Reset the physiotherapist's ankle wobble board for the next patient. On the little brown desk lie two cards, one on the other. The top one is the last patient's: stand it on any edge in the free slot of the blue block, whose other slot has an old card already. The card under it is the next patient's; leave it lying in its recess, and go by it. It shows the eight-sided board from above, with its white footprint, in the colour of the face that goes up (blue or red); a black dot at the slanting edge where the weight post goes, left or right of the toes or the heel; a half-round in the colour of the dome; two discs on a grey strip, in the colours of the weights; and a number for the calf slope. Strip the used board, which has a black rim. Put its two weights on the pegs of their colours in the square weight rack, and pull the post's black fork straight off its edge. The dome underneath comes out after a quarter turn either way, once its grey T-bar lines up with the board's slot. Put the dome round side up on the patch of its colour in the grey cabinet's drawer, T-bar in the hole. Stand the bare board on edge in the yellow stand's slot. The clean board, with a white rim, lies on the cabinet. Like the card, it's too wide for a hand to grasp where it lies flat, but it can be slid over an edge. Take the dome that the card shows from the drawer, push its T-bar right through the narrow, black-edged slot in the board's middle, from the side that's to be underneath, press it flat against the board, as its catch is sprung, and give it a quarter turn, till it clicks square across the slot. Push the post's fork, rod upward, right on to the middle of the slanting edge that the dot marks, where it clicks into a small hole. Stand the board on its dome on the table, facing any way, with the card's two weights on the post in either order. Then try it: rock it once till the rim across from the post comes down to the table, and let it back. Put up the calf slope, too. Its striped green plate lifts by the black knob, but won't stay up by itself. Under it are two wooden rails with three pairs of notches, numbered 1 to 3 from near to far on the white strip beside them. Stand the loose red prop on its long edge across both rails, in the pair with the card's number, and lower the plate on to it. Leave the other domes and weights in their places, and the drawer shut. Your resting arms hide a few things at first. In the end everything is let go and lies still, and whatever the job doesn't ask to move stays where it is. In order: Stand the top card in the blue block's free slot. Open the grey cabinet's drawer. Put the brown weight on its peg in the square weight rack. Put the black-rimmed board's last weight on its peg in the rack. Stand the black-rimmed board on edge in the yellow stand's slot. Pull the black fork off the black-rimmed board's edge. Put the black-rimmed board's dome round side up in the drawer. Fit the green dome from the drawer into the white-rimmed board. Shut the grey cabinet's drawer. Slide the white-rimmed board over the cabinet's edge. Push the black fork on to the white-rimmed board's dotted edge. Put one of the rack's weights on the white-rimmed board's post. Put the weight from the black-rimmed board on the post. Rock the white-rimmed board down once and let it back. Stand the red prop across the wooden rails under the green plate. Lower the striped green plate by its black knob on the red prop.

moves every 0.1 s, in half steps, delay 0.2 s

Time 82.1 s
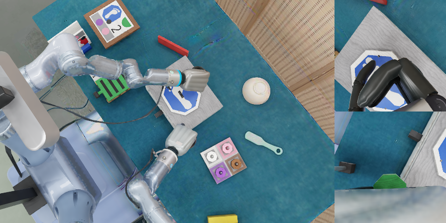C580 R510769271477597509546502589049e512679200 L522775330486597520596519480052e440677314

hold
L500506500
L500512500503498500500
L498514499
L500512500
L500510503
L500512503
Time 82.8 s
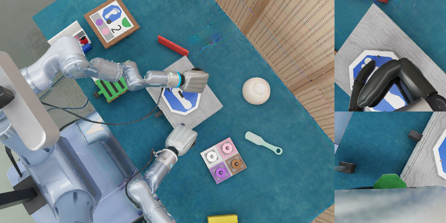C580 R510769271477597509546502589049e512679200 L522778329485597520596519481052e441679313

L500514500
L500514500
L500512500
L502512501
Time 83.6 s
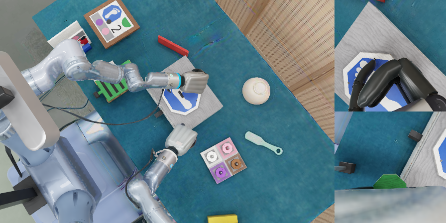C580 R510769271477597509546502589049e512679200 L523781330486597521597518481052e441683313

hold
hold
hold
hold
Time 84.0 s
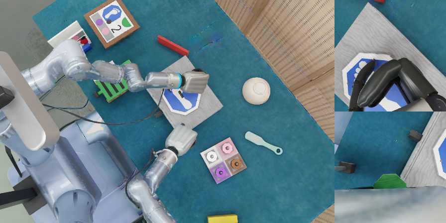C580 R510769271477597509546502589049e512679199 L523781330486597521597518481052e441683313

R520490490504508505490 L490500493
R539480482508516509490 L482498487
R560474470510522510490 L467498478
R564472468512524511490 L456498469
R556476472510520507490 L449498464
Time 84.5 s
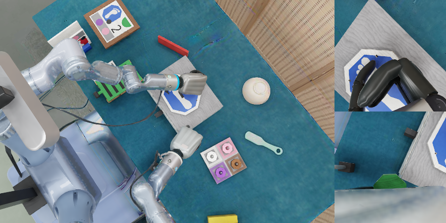C580 R515767269473595515552501585049e512676195 L520781328487597521597517481052e441681312

R541482478506514505490 L446498465
R518492489502506504490 L458498473
R506498495 L472496481
L488482493
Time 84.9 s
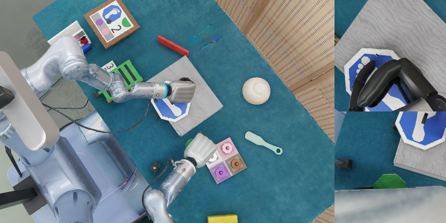C580 R524763264471593524562499579049e512672186 L510781321486597521597518481053e441675311

L499470502
L504462505504504501478
L496468499506508505478
L488476493511516508488
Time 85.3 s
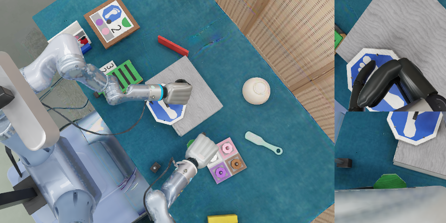C580 R525762264471593524562499578049e511671186 L508778319486597521596518481050e441671310

L480480490517524510500
L463476480528542519500
L453470472536556525500
L448464466538564526500
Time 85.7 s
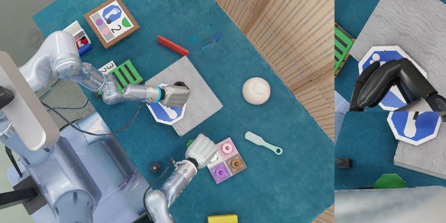C580 R525762264471593524562499578049e511671186 L504773317483593533591527469035e440664308

L445464466538568526500
L444464468538570526500
L444464468535570526500
L445462466534572525500
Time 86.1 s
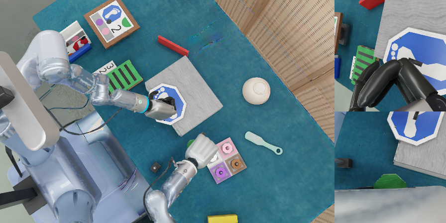C580 R525762264471593524562499578049e511671186 L493767310490577563562554443035e438652303

L445464466532574524500
L454478465533574522500
L462492467534572521500
L487532468538568519500
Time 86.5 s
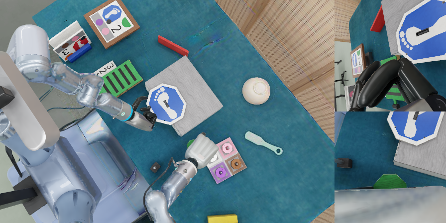C580 R525762264471593524562499578049e511671186 L481761302516559579517577438035e433643299

L507564470544564518500
L524590475546556519500
L534602478546548519500
L528582483535536516500
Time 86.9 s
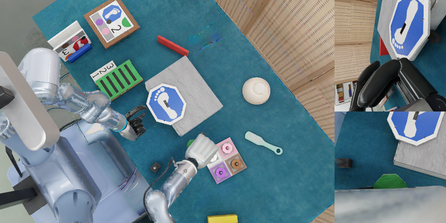C580 R525762264471593524562499578049e511671186 L480769296547541578482591463035e438647287

L515560486523526512500
L508528496511510506500
L500510500
hold
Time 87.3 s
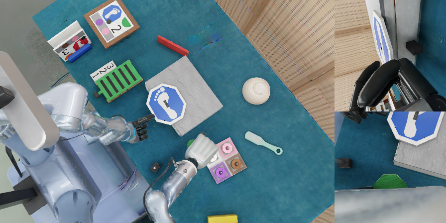C580 R525762264471593524562499578049e511671186 L485783293561530573467594489035e445663276

hold
L521500506501502498500
L539500512
L538500513
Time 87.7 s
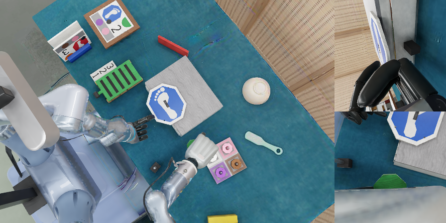C580 R525762264471593524562499578049e511671186 L486784293562530573467594490035e445664277

L526500512
L515494506499500502478
L508488503497498500478
L506472505494496498492
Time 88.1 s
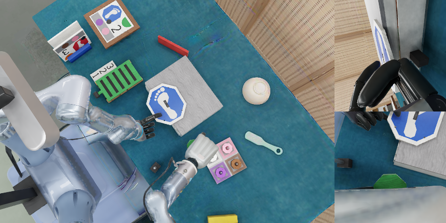C580 R525762264471593524562499578049e511671186 L492784295563529572467594491028e446666283

L509460504491498496500
L508458506490498497488
L508462506491498498488
L504478505
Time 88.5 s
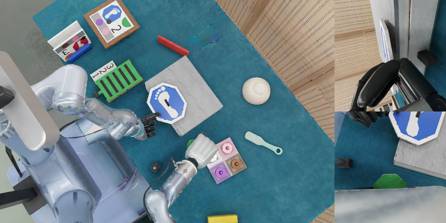C580 R525762264471593524562499578049e511671186 L493778295562532571468594486009e445662288

L500492503
hold
hold
hold
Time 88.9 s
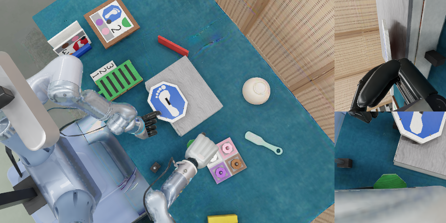C580 R525762264471593524562499578049e511672185 L494775296562534571468593483006e444659292

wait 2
L497480498
L495462496498500499497
R496496499521490488490 L496460492490498493497
R491492498541478476490 L497470490486498489497
R465484486552474471490 L492466487467494480497
R448470486556472469490 L486458485452490474497
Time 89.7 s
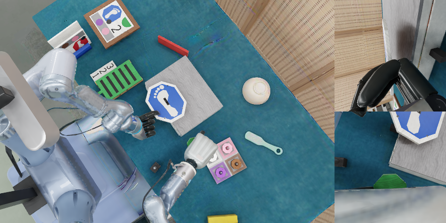C580 R524761265475591532556486582049e510677179 L492769294562536570470593479006e440654296

R426452489558470466490e427596408 L482446481434488471497
R410442490559468462490e436586442 L481446476430490473497
R436464492538480476490e463552472 L489458494453488482497
R435460494538482476490 L486474492459490492497
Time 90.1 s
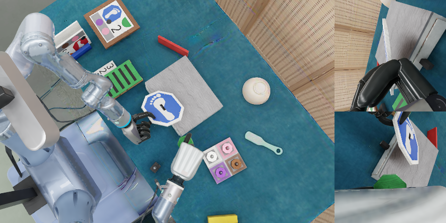C580 R513752265484577562532445577049e500696159 L489760289566549557487582445006e429651316

R461466498528490483490 L490472490462496491497
R439454502538484479490 L480466490447492490497
R461466498529490484490 L486472492458492493497
R452466501530488483490 L481468488444492498497
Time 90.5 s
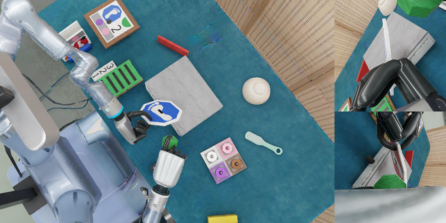C580 R501743265486561578513423563049e494707158 L487753286570557542496563422006e407670341

R447456500537488478490 L480448477428500493497
R448460503533488482490 L476438479412504501497
R468474503523492490490 L477432480412512507497
R481486508513496492490 L490420497424522515497
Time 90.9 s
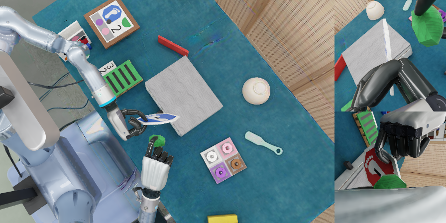C580 R491734265486543589496410543049e491716162 L483744283573567516498525403006e388695345

R486490515510496493490 L499414512434532521497
R495500524507498498490 L508424516455530516497
R499506532 L504444508470526513497
R502504521 L502470501487516508497
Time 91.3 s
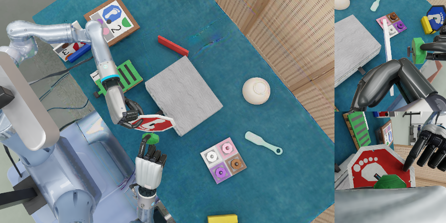C580 R487732267485536592490407534049e490721166 L481729285562572470484474405006e394706341

R501500508 L501488496496506502497
L501500496
L501500498
hold
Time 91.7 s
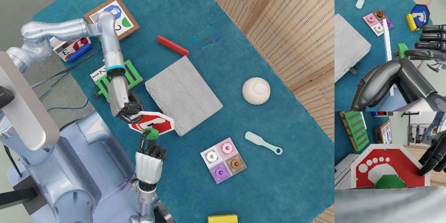C580 R487733270485535592490406534049e490723169 L482724286556572458477465409006e404704339

R496500505
R493502510500502500490
R493504510
R497502510500502503490
R500504513
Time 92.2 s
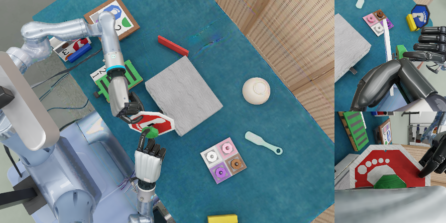C580 R486733272486535593490406534049e490724170 L482724285556572458477465409006e404704339

R500504513
R502504511
R500504513
R500504510
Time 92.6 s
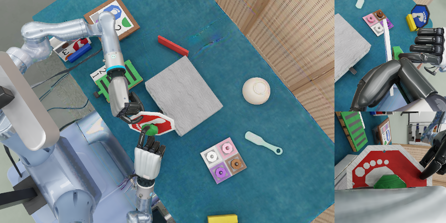C580 R486734274486535593492406534049e489725171 L482724285556572458477465409006e404704339

R502504511
R500504513503498500490
R500504513506496499490
R500500500500500500490
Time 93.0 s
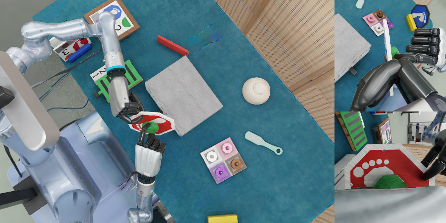C580 R487735276486534593492406533049e489726173 L482724285556572458477465409006e404704339

R500500500500500500490
L497500498
hold
hold
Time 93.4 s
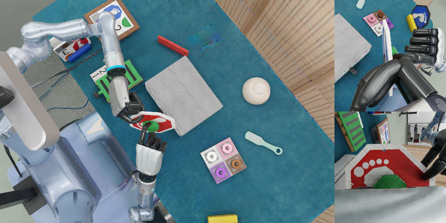C580 R487735277485533593492406532049e489727175 L482724286556572458478465409006e404704339

hold
R500502503504500498490
R500502503508502499490
hold
hold
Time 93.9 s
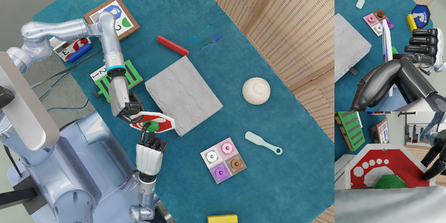C580 R487735277485531594491405530049e488728176 L482724286556572458478465409006e404704339

R500500500499496492490
R501500498498494483490
R500500497498492473490
R501500498497492468490
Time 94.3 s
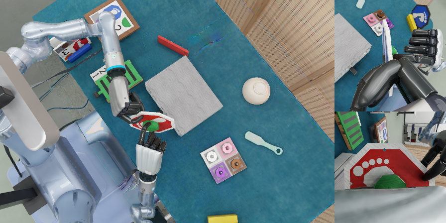C580 R487735277486530594488405529049e488728177 L482724286556572458477465409006e404704339

R501500498495490464490
R503500500496490462490
R503500500496490462490
R503500500495490464490
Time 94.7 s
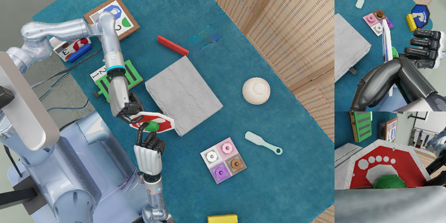C580 R487735277487536592465411530049e494724179 L482724285556572458477465409006e404704339

R501502498495490464490
R502502501496488462490
R502502501496488462490
R503500500495490464490
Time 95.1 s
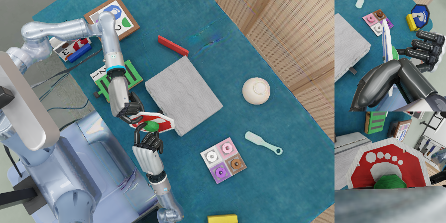C580 R487735277491542590441425529049e500717181 L482724285555572458477465409006e404704339

R503500500495490464490
R502500501495490464490
R502500501495490464490
R503500500495490464490
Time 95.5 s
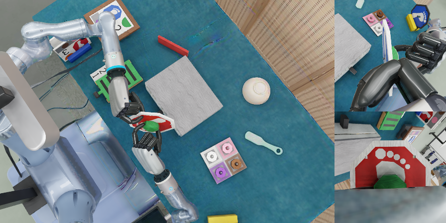C580 R487735277496546589422444526049e505709183 L482724285556572458477465409006e404704339

R503502500495490464490
R503502500495490464490
R502502501493488462490
R502504501493488462490
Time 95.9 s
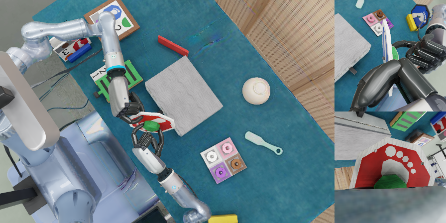C580 R487735277502549587408467521049e509700184 L482724285556572458477465409006e404704339

R503504500495490464490
R501502498495490464490
R501502498495490464490
R501502498495490464490
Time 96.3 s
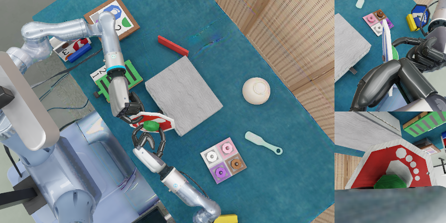C580 R487735277509550586401493514049e511689186 L482724285556572458477465409006e404704339

R503502500496494479490
R503500500498498493490e500478510
Re501490508
hold
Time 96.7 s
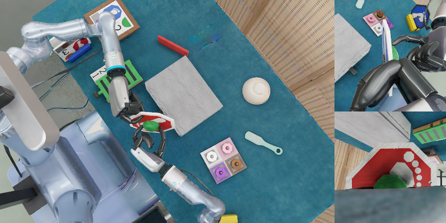C580 R487735277514550585401512509049e512681187 L482724285556572458477465409006e404704339

R500500500
hold
hold
hold
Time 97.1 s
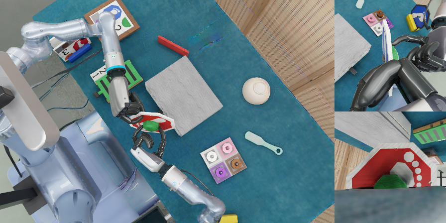C580 R487735277514550585401512509049e512680187 L482724285556572458477465409006e404704339

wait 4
R496502499
R492506497
R492506497
R492508497
R494506498
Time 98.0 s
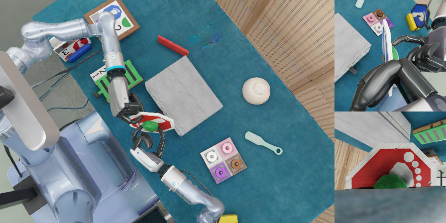C580 R486735277514550585401512509049e512679187 L482724285555572458477465409006e404704339

R494504498e500498507
R497500498
R500498497
hold
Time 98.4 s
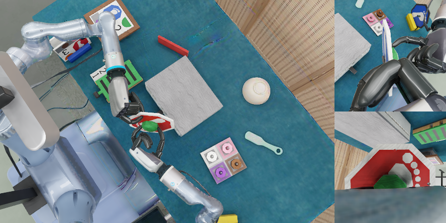C580 R486736277514550585401512509049e512679188 L482724285555572458477465409006e404704339

hold
hold
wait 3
R498500499500498500523
R498500499500498500523
